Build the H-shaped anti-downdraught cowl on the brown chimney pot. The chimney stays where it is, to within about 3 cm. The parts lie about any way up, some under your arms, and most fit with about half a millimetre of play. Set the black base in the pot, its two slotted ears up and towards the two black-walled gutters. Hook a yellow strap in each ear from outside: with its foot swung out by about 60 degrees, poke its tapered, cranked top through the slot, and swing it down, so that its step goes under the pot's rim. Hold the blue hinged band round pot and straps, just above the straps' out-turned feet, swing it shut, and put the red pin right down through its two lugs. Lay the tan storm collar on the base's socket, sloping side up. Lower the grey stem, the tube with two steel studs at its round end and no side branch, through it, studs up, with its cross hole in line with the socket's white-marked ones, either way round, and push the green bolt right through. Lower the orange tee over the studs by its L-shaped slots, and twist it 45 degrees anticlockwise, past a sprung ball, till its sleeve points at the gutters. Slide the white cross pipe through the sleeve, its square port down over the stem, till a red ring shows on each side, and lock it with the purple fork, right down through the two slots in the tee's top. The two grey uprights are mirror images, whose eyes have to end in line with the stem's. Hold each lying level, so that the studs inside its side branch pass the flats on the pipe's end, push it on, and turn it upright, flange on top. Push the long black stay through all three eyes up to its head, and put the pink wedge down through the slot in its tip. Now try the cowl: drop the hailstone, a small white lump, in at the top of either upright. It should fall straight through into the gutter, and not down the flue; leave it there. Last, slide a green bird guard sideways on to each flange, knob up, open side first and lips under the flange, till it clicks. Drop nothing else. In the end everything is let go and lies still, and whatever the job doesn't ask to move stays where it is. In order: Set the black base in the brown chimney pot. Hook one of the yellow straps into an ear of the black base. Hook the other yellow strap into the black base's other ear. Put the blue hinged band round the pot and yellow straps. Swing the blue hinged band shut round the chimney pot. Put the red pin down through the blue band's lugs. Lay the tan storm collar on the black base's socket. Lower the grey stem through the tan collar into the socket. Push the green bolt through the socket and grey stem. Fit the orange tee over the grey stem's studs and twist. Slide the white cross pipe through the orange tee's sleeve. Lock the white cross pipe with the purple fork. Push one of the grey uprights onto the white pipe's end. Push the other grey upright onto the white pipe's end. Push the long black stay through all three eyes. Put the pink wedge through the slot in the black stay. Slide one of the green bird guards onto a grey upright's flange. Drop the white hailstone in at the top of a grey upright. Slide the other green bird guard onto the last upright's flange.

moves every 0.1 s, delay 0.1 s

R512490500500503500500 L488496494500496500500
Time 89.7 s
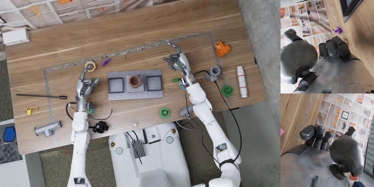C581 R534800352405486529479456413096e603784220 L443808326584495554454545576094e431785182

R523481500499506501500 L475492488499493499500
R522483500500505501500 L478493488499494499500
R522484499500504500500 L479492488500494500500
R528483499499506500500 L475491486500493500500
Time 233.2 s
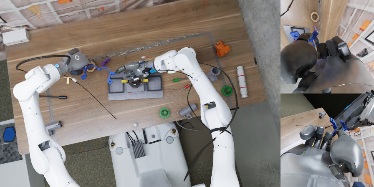C581 R473777320407500463500400499014e579743266 L434776327476596513549501587007e414733226

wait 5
L500500500500500500514
L500500500500500500513
L500500500500500500517
R498497500 L500500500500499500510
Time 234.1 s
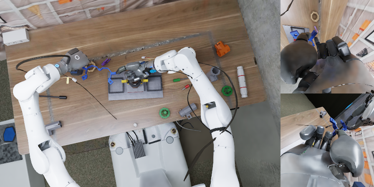C581 R473777320407502463499400498014e579743266 L434776327476596513549501587017e414733226

R498497500 L500500500500499500505
R499498500
R499498500 L498502499
R499498500 L498502499
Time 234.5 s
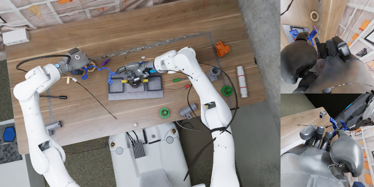C581 R473777320407502463499400498014e579743266 L434776327476596513548500588024e414733226

R499498500
R499498500
R499498500 L501493498
L504484498
L506477498
L505476498e495488499
L504478499e496488499
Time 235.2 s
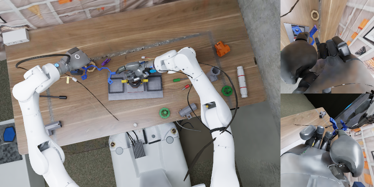C581 R473777320407501463499400498014e579743266 L436770326477597512548501588024e414732225

L503482498
L504491499
L501496500
hold
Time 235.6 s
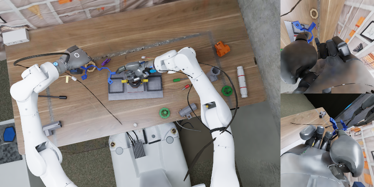C581 R473777320407501463499400498014e579743266 L437764325476596513548500588024e412729225

hold
R514502501499502500490
R529504503498504499490
R528505505499504498490
R528506504500505499490e529501495 L505503492499501499500
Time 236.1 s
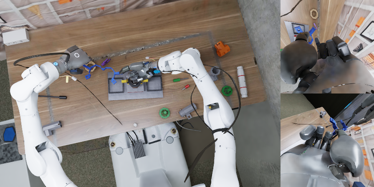C581 R479778321406501466499400500014e584745265 L437764325476596512548501588024e412730224

R532506502500505500490e538501492 L510507483498502498500
R543517505500506497490 L511510478498502498500
R528513502499504498490 L507507486
R525510500499505499490 L509508484499502497500
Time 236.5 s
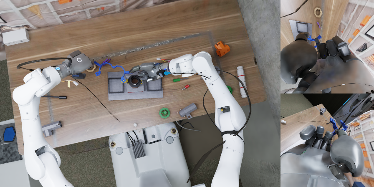C581 R491780322404502472498400500014e596746261 L440766319479597511550501587024e410733220

R529511500500507500490e536501485 L515510477498503495500
R538518502500508499490e543499480 L516515471498503496500
R527517500500505498490 L510510481
R523519497500506498490 L511510481498502497500
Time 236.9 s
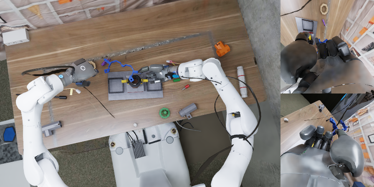C581 R501783322402501481499400500014e607748255 L445770311484598509553501585024e407738214

R525521496500509500490 L516510477498502495500
R533528495500511499490 L518515472497502494500
R522520495499506499490e522501482 L512510482498502496500
R519520494499506499490e520500482 L512511483498502496500
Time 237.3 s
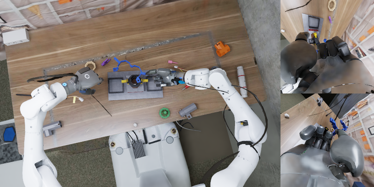C581 R510790321400501492499400500014e617751247 L451774302490599506555500584024e404742207

R522523496500509500490 L516513479498502494500e494505484
R528533493500511499490 L519519474496503493500
R518523493499507499490 L512514483497502496500
R513524491499507499490 L514514484497502496500
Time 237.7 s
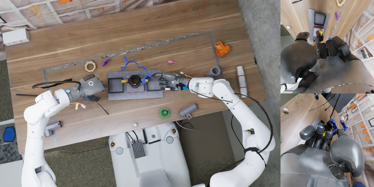C581 R518798320400501504499400500014e624752238 L456778295498600503557499582024e402744201

R514527493500509500490 L517515481497502493500
R518537489499511499490 L521520476496503492500
R510540486499510499490 L520522476495503492500
R502540485499509500490 L521521476495503491500
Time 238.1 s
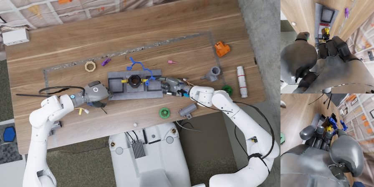C581 R523809318402501517499400500014e629754231 L463785287507600498560497580024e402748197

R497540483499508500490 L521521477495502491500
R497526487499504500490 L513514485497501494500
R491519489499502500490 L514514486497501494500
R488515494500503500490 L518517484496502491500
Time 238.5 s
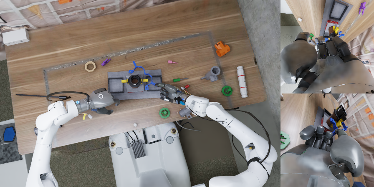C581 R522820314404502527499400501014e629759225 L470791280517598493561495579024e403752193

R484518490499503500490 L523523480494502490500
R484513491 L521525486494501489500
R485505495 L518522491495501490500
R488501498 L515520495495501492500
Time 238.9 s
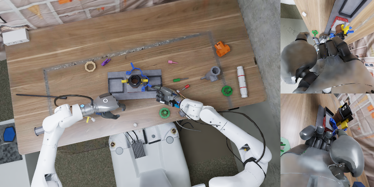C581 R517826312405502530498400501014e626764224 L478799274530594486562492578024e406758192

R490499500 L512516497496501493500
R493500500 L508511498497500495500
R496500500 L506508500498500496500
L506507501498500496500
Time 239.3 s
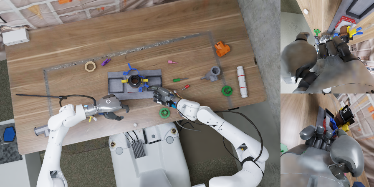C581 R514825311404502530499400501014e624766224 L482804273537591481562491578024e409762194

L506507502498500496500
L505506502498500496500
L505506502498500496500
L505506502498500497500
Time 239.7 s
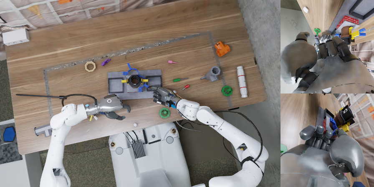C581 R514826311404502529499400501014e624766225 L484807273542588479562490578024e412765196

L504505502
L503502502
hold
hold
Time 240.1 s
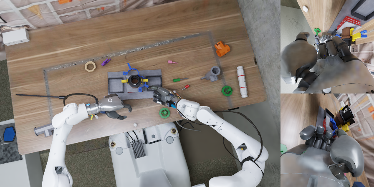C581 R514826312404502530499400501014e624766225 L485809274543587477562490578024e413766197

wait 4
R496499500500501501490
R491499500
R492500498
R493500498
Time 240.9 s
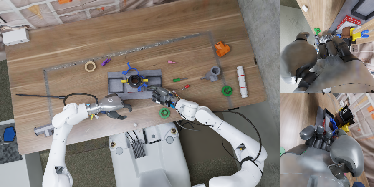C581 R512826312405501531499400501014e623767225 L485809274544587477562489578024e413766197

R494499500501500501490
R492499499
R492500498
R491501498
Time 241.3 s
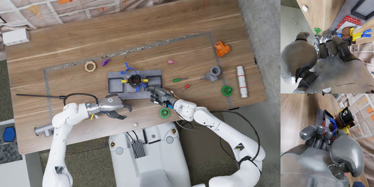C581 R510825312405500531500400500014e622769225 L485809274544587477562489578024e413766197

R490499499
R494499499
hold
hold
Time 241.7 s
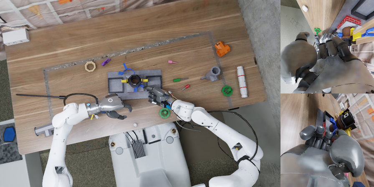C581 R507825311405500530500400500014e620770225 L485809274544587477562489578024e413766197

hold
L499487509498497500500
L499475518496494501500
L499464528496491504500
L500460534495489505500
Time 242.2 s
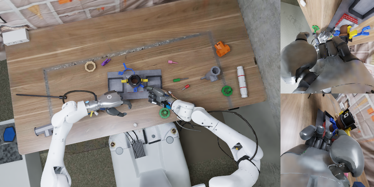C581 R507825311405500530500400500014e620770225 L485803279544587476557494582024e412764198

L500466536495489505512
L500477535496489505512
L501484531496490505507
L501491531496490505500
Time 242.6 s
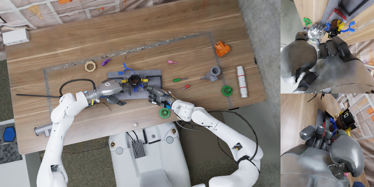C581 R507825311405500530500400500014e620770225 L485792293542588477543504590035e410759201

L501498535496489505500
L502502531496490505500
L502505531496490505500
L501508533496489506500
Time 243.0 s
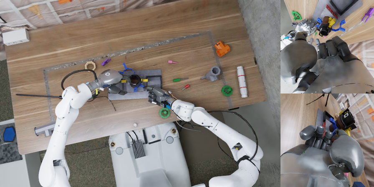C581 R507825311405500530500400500014e620770225 L485792307539590478528511595035e413758207

L501509531497489506500
L502513529498490505500
L502518529498490505500
L502521529498490505500
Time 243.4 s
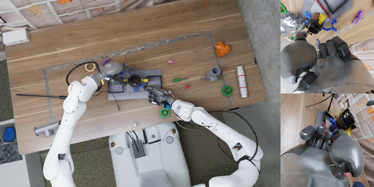C581 R507825311405500530500400500014e620770225 L485796320534592481512516598035e417758214

L501524526498491505500
L501527523498492505500
L501530521499492504500
L501530518499493503500
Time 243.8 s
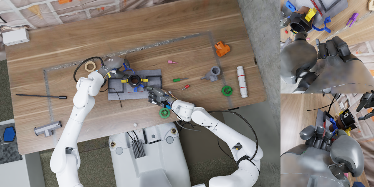C581 R507825311405500530500400500014e620770225 L485806330530594484498518598035e423759219

L500529514499494503500
L500524512499495503500
L500519510499497502500
L500513507500498501500
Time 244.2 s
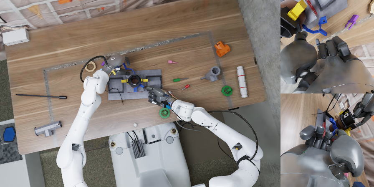C581 R507825311405500530500400500014e620770225 L486816336527595485490518598035e429761222

L498511505500498501500
L499511504500498501500
L500510503499498501500
L500508503
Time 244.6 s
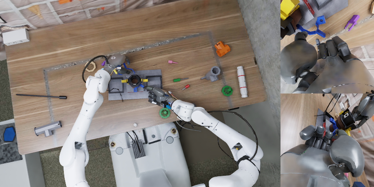C581 R507825311405500530500400500014e620770225 L486820339526596486487517598035e431761224

L500507504500498501500
L499507504
L500508503
L500506501
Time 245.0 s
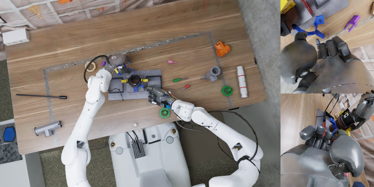C581 R507825311405500530500400500014e620770225 L486823340525596487485517597035e433761225

L499502500
hold
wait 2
R499500500 L489501495497499503500
R499501500 L479501490494499505500
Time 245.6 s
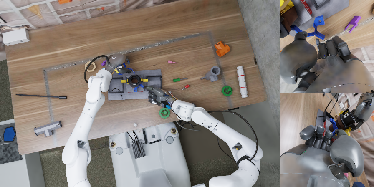C581 R507825311405500530500400500014e620770225 L485824340525596486485518597035e433761225

L476499485491500501500
L478497483490501496500
L479497481489502491500
L479497480489502488500
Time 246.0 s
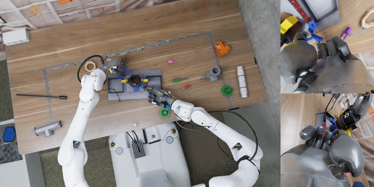C581 R507826311405500530500400500014e620770225 L478824333526593473487531594035e430759225

L481498481491503486500
L484499482492503485500
L488501482493499484500
L493501483494495483500
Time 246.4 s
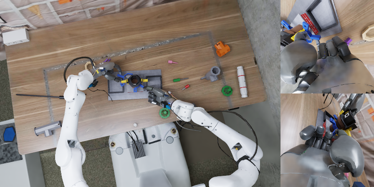C581 R507826311405500530500400500014e620770225 L473822325543581461500544590035e428757225

L496503481493493483500
L497504481492492484500
L501502480488494487500
L504500479486496490500
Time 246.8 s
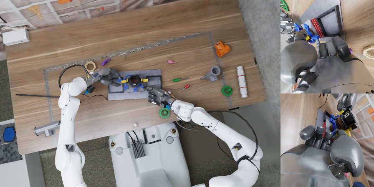C581 R507826311405500530500400500014e620770225 L473822318563565457503553585035e427761221

L504498487491498494500
L504499489494498494500
L506499489493497493500
L505500489493497494500
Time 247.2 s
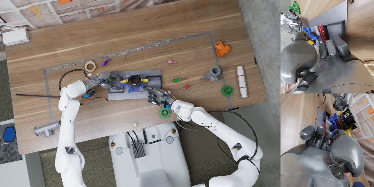C581 R507826311405500530500400500014e620770225 L475822313571552452506563577035e426763218

L505500491494498494500
L505499493496498494500
L505500493496497495500
L504501494497498496500
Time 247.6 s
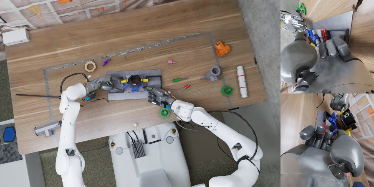C581 R507826311405500530500400500014e620770225 L477821309577542451508568573035e426766216

L503500495497498496500
L504500495497497496500
L504500496498499497500
L501500498
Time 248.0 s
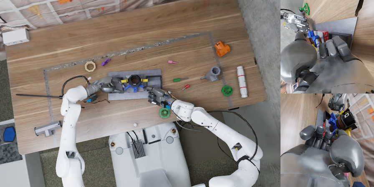C581 R507826311405500530500400500014e620770225 L478821308580537453510570570035e426767213

hold
hold
hold
L502500499
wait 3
R500501501
R500503501
R500502501
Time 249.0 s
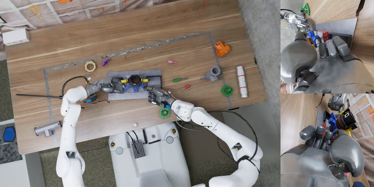C581 R507826311405500530500400500014e620770225 L478821308580536452510571570035e426767213

R499502500
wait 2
R499501498
R499501498
R499501499
R499501499
R500501499500500500509
R500501500
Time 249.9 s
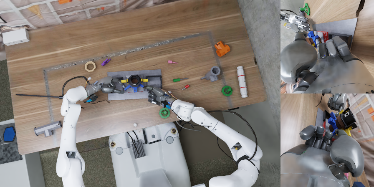C581 R507826312405500531500400500014e620770225 L478822308580536452510571570035e426767213

R500502500500500500514
R500503500500500500505
R500503499500500500504
R499503498 L497501501
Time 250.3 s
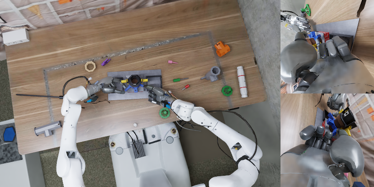C581 R507826313405500531500400500019e620770225 L479821307580535451511571570035e426768213

R499503497500500500507 L497501501
R499503497499500500506 L497501501
R499503496 L497501501
R499503496 L497501501
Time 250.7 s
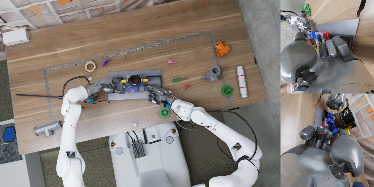C581 R507826313405499532501400499025e620770225 L479821307580535452511571570035e426768213

R499503497 L497501501
R499503497 L497501501
R500502498 L497501501
R500502498 L497500501
R500502498 L498500501
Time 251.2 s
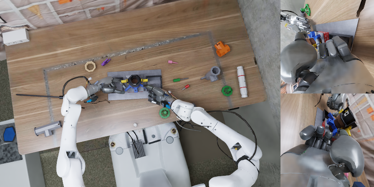C581 R507826312405499531501400500025e620770225 L479822307580535452511571570035e426768213

R500502498
R500502498
R500502498
R500502499
hold
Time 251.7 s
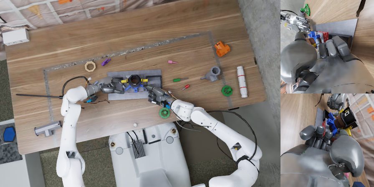C581 R507827312405500531500400500025e620770225 L478822307580535452511571570035e426768213

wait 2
R512501496 L495500499
R524501492 L489500498
R535501491502500499500 L481495492
R539503491503500498500 L478490488
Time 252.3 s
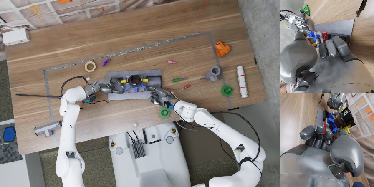C581 R512826311405498531502400499025e623768223 L476821307580536452511571570036e425767213

R533505493503500497500 L483490489
R525502502509500495500 L487486490
R520498511515500493500 L487480490
R517493515517499494500 L490486494
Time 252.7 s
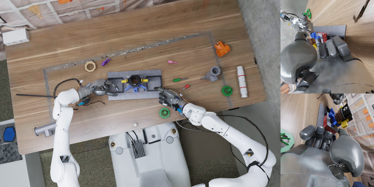C581 R523826310405499530497401489025e630762219 L468816303580536452510571570036e420766209

R513490514518498495500 L498495498
R514491513518498494508 L502501498
R513492511517498493508 L502501498
R512490510517497493505 L502501498e496497499
